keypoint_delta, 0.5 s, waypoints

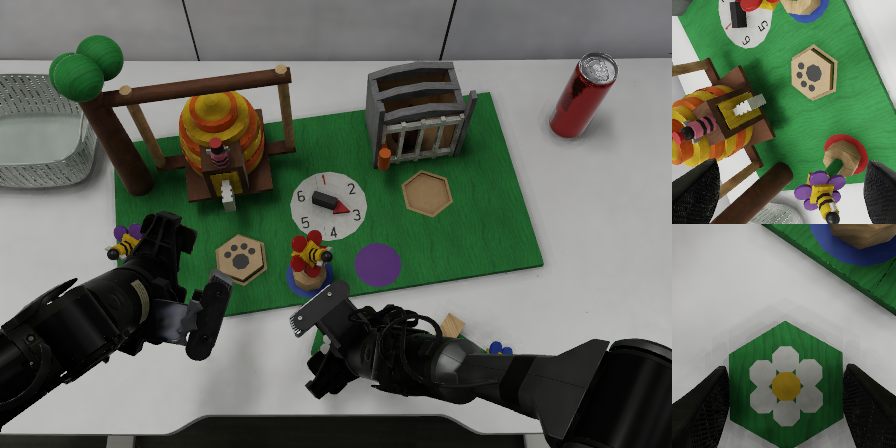R 1 857 211, -30 91 29, 71 1 70, 59. L -174 670 249, 11 83 55, -33 55 -77, 75. Camera 889, 0 91 41, 100 0 0

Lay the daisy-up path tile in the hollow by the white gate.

R583484652554489592514486505 L500500500499503497502497503
